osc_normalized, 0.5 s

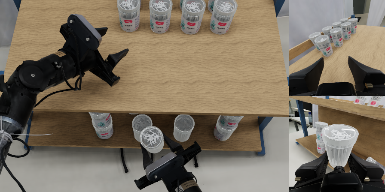R 291 -16 182, 88 40 -26, 45 -87 18, 47. L 466 68 346, 65 -65 -40, -75 -64 -17, 59. Camera 5 20 989, 45 -2 -89, -5 -100 0

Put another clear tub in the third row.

[-0.063, -0.081, 0.143, -0.220, -0.297, 0.366, 0.94, -0.446, -0.127, -0.001, 0.258, -0.320, 0.027, -0.34]
